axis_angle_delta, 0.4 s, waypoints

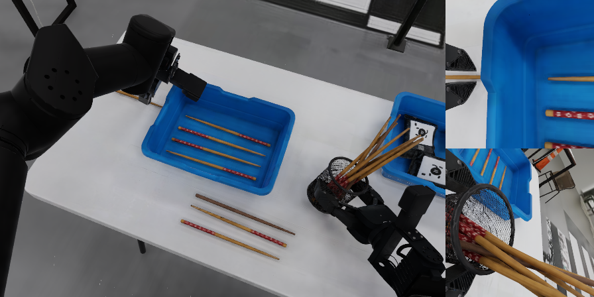R 515 -55 94, 64 66 -41, 55 -75 -36, 86. L 582 452 38, 10 31 -95, -99 -1 -10, 16. Camera 136 43 835, 42 18 -89, 40 -92 0

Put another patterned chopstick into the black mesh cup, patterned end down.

right position: 0.0 0.0 0.0; rotation: 0.22 -0.97 -0.03 0.1; gripper: 4.5
left position: 0.1 0.5 -1.8; rotation: -0.45 0.16 0.88 0.3; gripper: 1.4
